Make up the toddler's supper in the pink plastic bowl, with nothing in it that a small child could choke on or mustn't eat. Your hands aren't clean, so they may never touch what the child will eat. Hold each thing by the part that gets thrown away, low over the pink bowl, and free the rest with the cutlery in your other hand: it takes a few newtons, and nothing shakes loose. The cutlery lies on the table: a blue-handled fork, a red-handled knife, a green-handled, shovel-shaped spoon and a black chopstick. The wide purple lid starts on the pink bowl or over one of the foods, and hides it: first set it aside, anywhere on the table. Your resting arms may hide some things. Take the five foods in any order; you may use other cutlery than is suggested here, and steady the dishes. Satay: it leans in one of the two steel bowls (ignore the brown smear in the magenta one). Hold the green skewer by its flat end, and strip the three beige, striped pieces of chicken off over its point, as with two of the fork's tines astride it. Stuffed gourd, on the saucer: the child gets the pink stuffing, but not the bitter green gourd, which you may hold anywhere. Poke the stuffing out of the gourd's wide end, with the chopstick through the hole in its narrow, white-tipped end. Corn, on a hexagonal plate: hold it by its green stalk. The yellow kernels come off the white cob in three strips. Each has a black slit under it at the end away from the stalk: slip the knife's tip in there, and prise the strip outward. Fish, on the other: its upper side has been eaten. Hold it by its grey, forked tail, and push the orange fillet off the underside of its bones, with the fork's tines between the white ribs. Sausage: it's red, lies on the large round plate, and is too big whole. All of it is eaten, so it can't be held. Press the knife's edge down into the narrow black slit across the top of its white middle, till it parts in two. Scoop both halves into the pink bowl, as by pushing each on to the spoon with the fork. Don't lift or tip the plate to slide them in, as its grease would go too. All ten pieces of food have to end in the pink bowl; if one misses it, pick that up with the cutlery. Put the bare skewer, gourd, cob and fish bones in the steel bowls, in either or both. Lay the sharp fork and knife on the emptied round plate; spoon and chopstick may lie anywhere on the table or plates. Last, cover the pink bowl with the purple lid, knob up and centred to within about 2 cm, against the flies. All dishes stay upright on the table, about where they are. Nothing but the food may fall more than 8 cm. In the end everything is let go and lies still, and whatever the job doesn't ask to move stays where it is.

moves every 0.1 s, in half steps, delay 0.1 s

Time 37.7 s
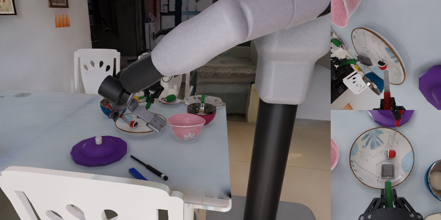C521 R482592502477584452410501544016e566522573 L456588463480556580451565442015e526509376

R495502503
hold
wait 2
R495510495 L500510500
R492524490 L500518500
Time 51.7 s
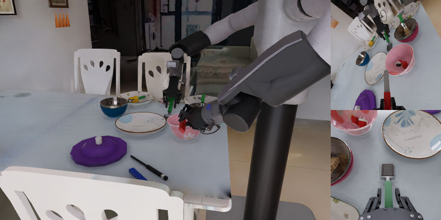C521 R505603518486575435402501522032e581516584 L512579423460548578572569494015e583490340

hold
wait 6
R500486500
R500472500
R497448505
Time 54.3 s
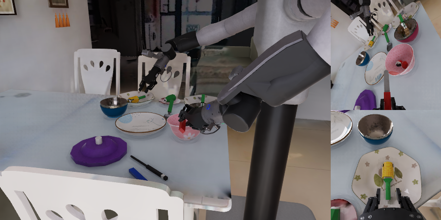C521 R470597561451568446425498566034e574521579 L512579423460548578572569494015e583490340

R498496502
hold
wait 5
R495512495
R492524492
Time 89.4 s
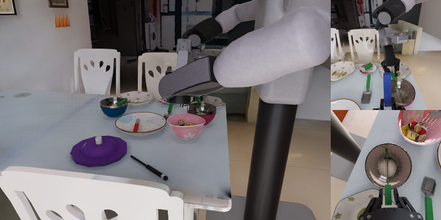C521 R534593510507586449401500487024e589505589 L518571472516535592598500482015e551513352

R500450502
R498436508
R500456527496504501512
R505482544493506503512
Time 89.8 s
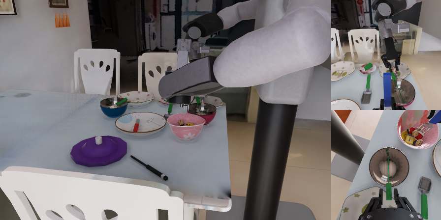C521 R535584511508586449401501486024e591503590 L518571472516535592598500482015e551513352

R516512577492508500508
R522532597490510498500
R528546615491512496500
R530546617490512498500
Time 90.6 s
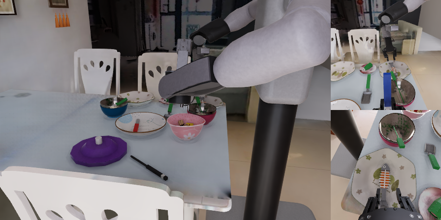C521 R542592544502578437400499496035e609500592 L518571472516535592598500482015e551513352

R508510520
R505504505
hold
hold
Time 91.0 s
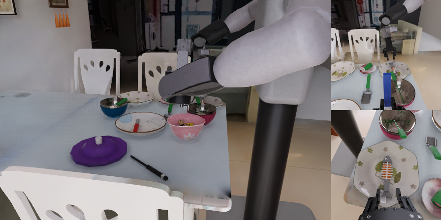C521 R543595550501577436400500498035e609501592 L518571472516535592598500482015e551513352

R503512495498502500500
R505526489498504500500
R506538483
R506544481500502498500
R505534485
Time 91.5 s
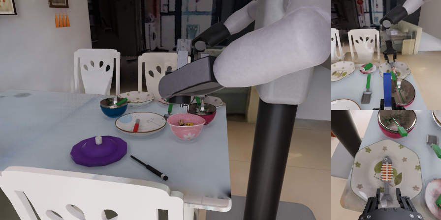C521 R543600548499576435400499501035e608502592 L518571472516535592598500482015e551513352

R506522491
R503512497
R502506498
R500504498500500500465
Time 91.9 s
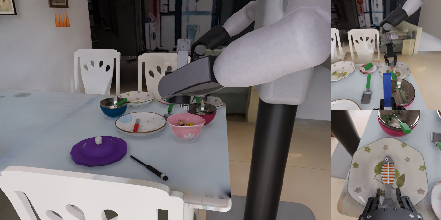C521 R544603547499576435400500501035e606503592 L518571472516535592598500482015e551513352

R500504500500500500465
R502504500500500500477
R502504500500500500489
R502502500500500500489
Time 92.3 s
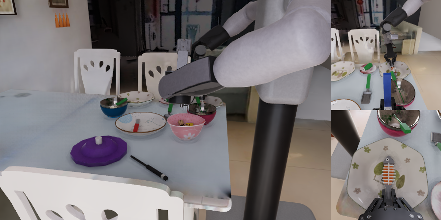C521 R544604546499576435400500501012e606503592 L518571472516535592598500482015e551513352

R502502500500500500489
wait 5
R502488502 L501492494504500501490
R502474502 L501484486506502499490
R495442495 L505464468511506496490
R488416487 L504446456515508495490
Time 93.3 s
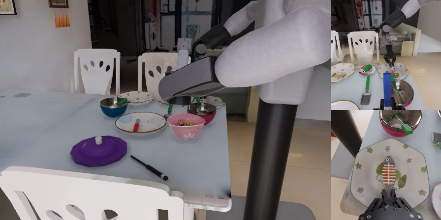C521 R545601547501577436400501501012e608502592 L519568470518531593598500481015e552512351

R479406463499504504490 L499446451517508498490
R474406441499506504490 L498450452515508499490
R473424418497506503490 L497484467510504500490
R471444410499508504490 L496512479506502499490
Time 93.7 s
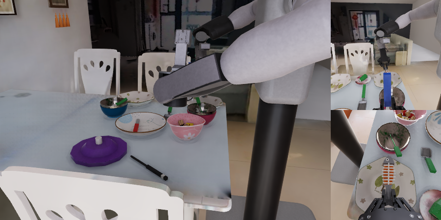C521 R543586540499577436400502504012e614499592 L520559461525521595597499475015e556509349

R470474393500508502490 L500528490
R467490380500508502490 L501532496
R470498373498506502490 L502520498
R475500372498506502490 L502508500
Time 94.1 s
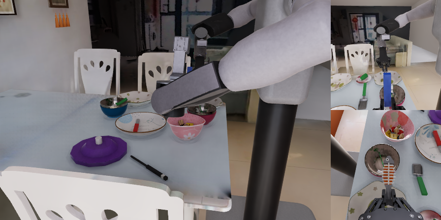C521 R536581521492577437401500513012e609499592 L519562458525518595597501474015e555510349

R475502372498508500490e425544488
R475502372498506500490e418556480
R478502368496506499490
R478502368496508499490
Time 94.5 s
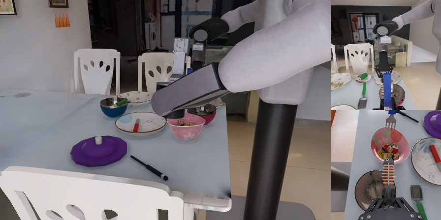C521 R528582494486577438402500522012e592508589 L519563458525518595597500474015e555511350

R477500378498506500490
R480500387498504500490
R485498421498504502490e452550459
R493496447e476538470
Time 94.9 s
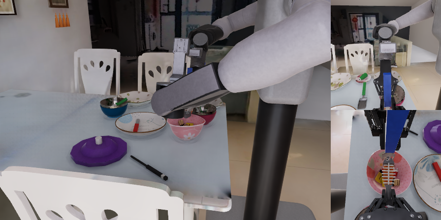C521 R523584472482577439404500527011e576518581 L519563458525518595597500474015e555511350

R495498474
R496496489
R496496499
R498494498
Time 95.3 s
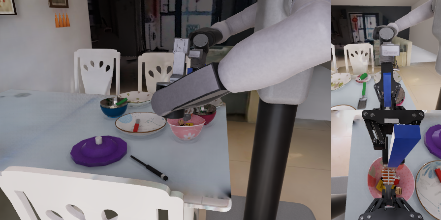C521 R522584467482577438404500528011e573522578 L519563458525518595597500474015e555511350

R498494498
R498496498
R498496498
R498494498
R498494498
R498494498
R498494498
R498494498
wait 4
L500504500
L502506498
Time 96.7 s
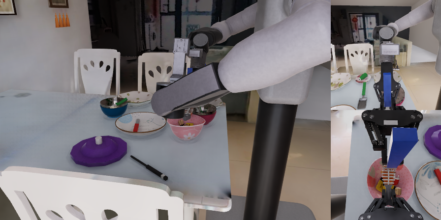C521 R522583467482577438404500528011e573522578 L519563458525518595597500474015e555511350

L502508498500502502490
L500510500
L500512500
L500514500
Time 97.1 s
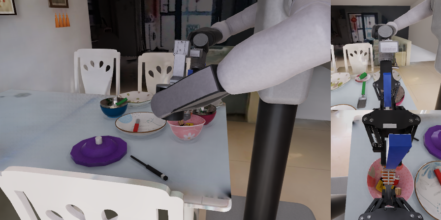C521 R522583467482577438404500528011e573522578 L519564458526518595596501473015e554512350

L498518500
L498518498
L498518498
L500518498
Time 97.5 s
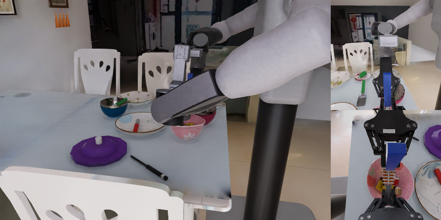C521 R522583467482577438404500528011e573522578 L519568458526518595596501473015e553513351

L500510500
hold
L500492502
L500484502
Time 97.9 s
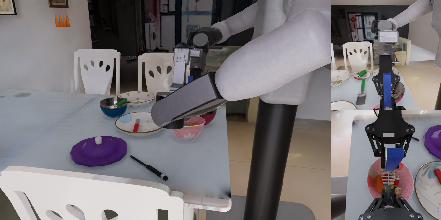C521 R522583467482577438404500528011e573522577 L519570458526518595596501473015e553514351

L500470502
L499460504
L499464504
L498470502
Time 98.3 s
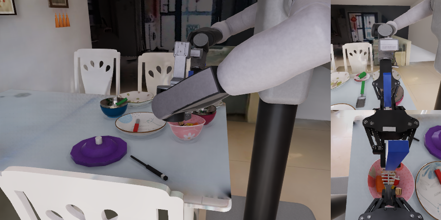C521 R523583467482576438404500528011e573522577 L520565459526518595596500473015e554512350

L498482500
L496492499
L498496502
L498496502
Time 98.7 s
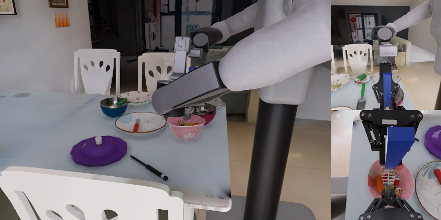C521 R523583467482577438404500528011e573522578 L520562459527518595596501473015e555510349

L496496499
L496496499
L496496501
L498496502
L498496502
L496498499
L498498500
L498496502
L498496502
L498498500
L496498499
L496498499
L496498501
L498498502
L498496500
L498496500
L498498500
L496498501
L496498501
L496498499
L498496500
R488498510500504498490 L491502504493498503490
R475496519502506498490 L484506509485498503490
R444488541505512497490 L466512517468494505490
R422482559505518495490 L452520522455492509490
R400482574509524496490 L445520529448492511490
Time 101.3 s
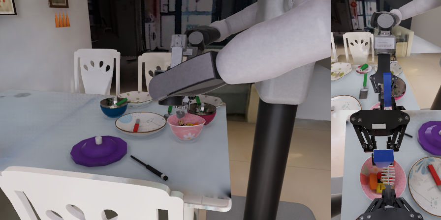C521 R518582470481578440405502532011e573521578 L517566460524532592597497475015e554509350

R395488579509524496490 L442522532445492510490
R389492578509524496490e480496487 L441518536445492510490
R391494578510524494490e473498482 L441518536444492512490
R392494575508526493490 L441524536442492512490
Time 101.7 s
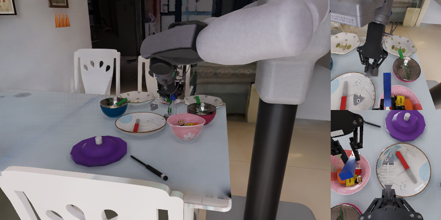C521 R494580489474583450413503549012e569517576 L504574465515572568599493485015e543508357

R391494578507526495490 L443532537443492510490e411508597
R391492578509524496490 L441546536443492510490e413506618
R391494578510524494490 L446554539445492508490
R394494575510524494490 L445562535443492510490
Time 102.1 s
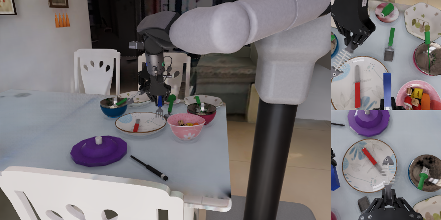C521 R475580503470586459422503563012e562515572 L494582470507593537600495494015e527509374

R393494579510524494490 L444568533441492510490
R410500566507520495490 L455564529453494508490
R425506553507516497490 L463558521466494507490
R455532529505510497490 L478550507481496504490
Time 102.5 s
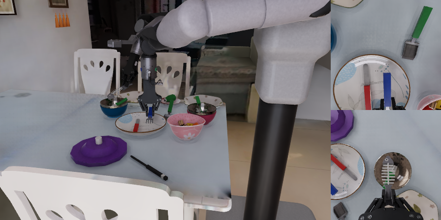C521 R453579520468590470434502576012e551510562 L483597476500600497600500501015e516508407

R476554515504506499490 L491542502494498501490
R495562503 L498530498
R504558501 L498516498
R505538497 L498506500500500502516e498492508
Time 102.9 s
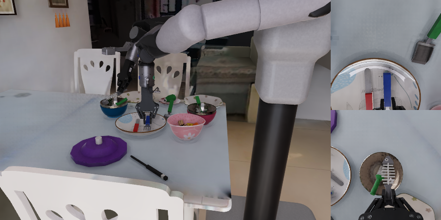C521 R447588523467590473438501578012e547512555 L481604477500600491600500502015e516510415

R504524499 L498504500500500502516e498488508
R502512498500498500514 L494498499498502502513
R502508498500500498512 L496498501
R502506498500500498510 L496498501
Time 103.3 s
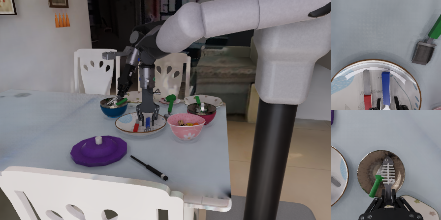C521 R448591523467590473437501578013e547514554 L481606477500600490600501502030e516509416

R502504498 L496498499
R502504498
R502504498
R502504498
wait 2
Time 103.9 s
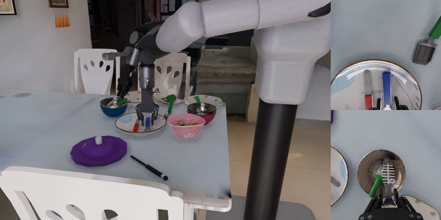C521 R448592523468591473438501578022e547514553 L481605477499600490600501502030e516509417

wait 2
R500482500 L500484500
R500466500 L500470500
R505448505500500502535 L500458492503498503500
R513440513500500502535 L502456482507494504500
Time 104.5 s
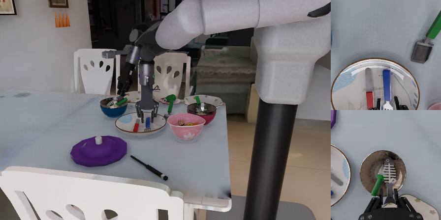C521 R449589522468591473437501578028e548513555 L481602476499600490600501502030e516507414

R541462529497498503524 L506470452517486508500
R567488541497496503507 L510484426525480509500
R597516560498496502500 L519498394533474509500
R613522566497496503500 L520502380538470512500
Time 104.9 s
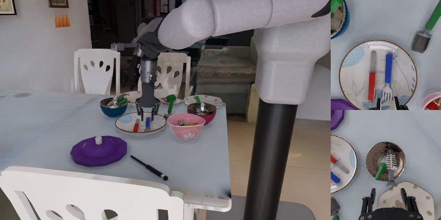C521 R458583528467590471435500576057e557511568 L481596466493600504599506513030e520507393

R620526571497496503500 L526510371540466513500
R622526572497496503500 L529512369538466512500
R620524569497496503500e625500558 L527512367538466512500
R620524569499496504500e625494546 L524512364538466514500
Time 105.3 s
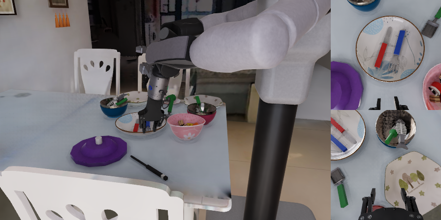C521 R479588539466589469432500573057e576512583 L484597445481594527593509535030e540514361

R615524566498496502500 L526514360536466514500
R611524563498496502500 L526516360534466512500
R580518548 L525518376529470508500
R556516533 L522518390523474507500
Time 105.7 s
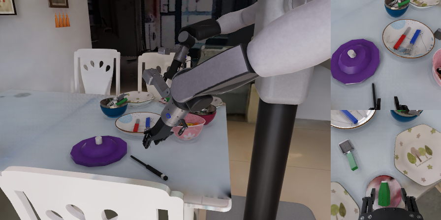C521 R503592553464587465429499571057e600508591 L488597417459577549580505560030e566501343

R524504513 L517514424515484505500
R509502506 L515514448508490502500
L509508479504494499500
L506506491
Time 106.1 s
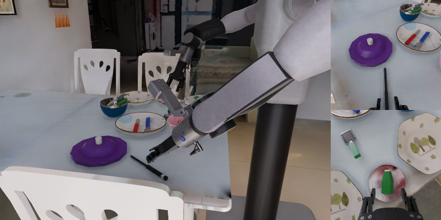C521 R507594556465587466429499571057e605506591 L490599404451570552573500568030e572496342

hold
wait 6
R497514497 L497512503
R493530494 L492526507
R492546490500498500500 L489538512
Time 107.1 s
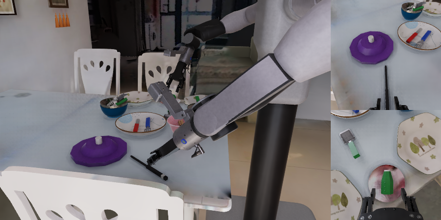C521 R507595556464587466429499571057e604507591 L490601404451571551572500569030e572497342

R492554490 L489542514
R495544493 L492532510
R497530493 L494520507
R497514497 L495508503
